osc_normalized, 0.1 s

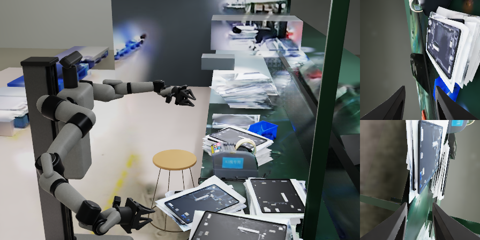R 433 -486 67, 75 57 -33, 26 20 94, 30. L 551 323 222, 76 -60 -26, -20 16 -97, 35. Base. Camera 612 -1696 861, -6 94 -34, 100 6 0

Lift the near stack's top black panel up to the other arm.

[0.000, 0.000, 0.000, 0.000, 0.000, 0.000, 0.35, 0.000, 0.000, 0.000, 0.000, 0.000, 0.000, 0.21, 0.029, -0.011, 0.002]
